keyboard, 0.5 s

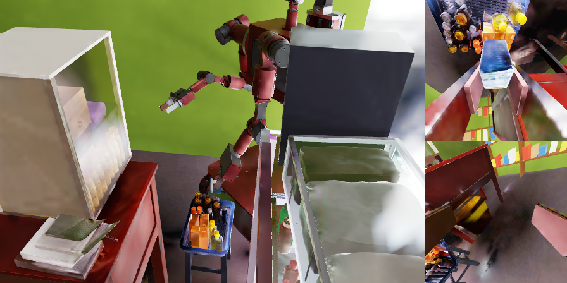R -239 817 1493, -77 35 -53, -43 31 85, 92. L 17 882 995, -47 87 -12, 2 -13 -99, 27. Camera 1481, 0 56 83, 100 0 0

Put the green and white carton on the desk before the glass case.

R> x1 L> a61 r92 s73 i1 q8 j2 x27
